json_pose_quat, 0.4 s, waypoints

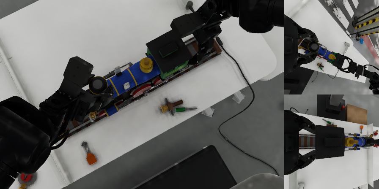R 453 -248 92, 1 36 -93, 100 -2 0, 76. L 462 16 202, 28 -51 -81, -88 -48 0, 49. Camera 216 34 1101, 18 -11 -98, -52 -86 0
{"right": {"position": [0.453, -0.248, 0.092], "rotation": [0.128, -0.703, -0.687, -0.131], "gripper": 0.076}, "left": {"position": [0.462, 0.016, 0.202], "rotation": [0.156, 0.819, -0.486, 0.262], "gripper": 0.049}}

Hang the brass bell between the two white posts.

{"right": {"position": [0.450, -0.287, 0.126], "rotation": [0.134, -0.703, -0.685, -0.137]}, "left": {"position": [0.462, 0.015, 0.202], "gripper": 0.006}}
